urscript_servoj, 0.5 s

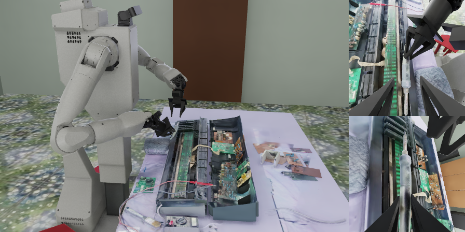R joints 18 -46 31 131 34 -17 26, 344 -54 153, 56 62 -54, 72 -5 69, 19. L joints 32 58 -61 -126 27 35 41, 355 25 221, -5 -71 -70, -100 6 0, 45. Camera 534 -1816 891, -10 93 -34, 99 10 0
servoj([0.3147, -0.8114, 0.5451, 2.2920, 0.5982, -0.3008, 0.4494]) # right
rq_move(200) # right
servoj([0.5649, 1.0105, -1.0591, -2.2071, 0.4724, 0.6156, 0.7100]) # left
rq_move(128) # left

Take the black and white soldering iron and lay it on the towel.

servoj([0.2993, -0.8073, 0.5579, 2.2911, 0.6198, -0.3092, 0.4567]) # right
rq_move(255) # right
servoj([0.5546, 0.9875, -1.0748, -2.1865, 0.4519, 0.6203, 0.6940]) # left
rq_move(124) # left
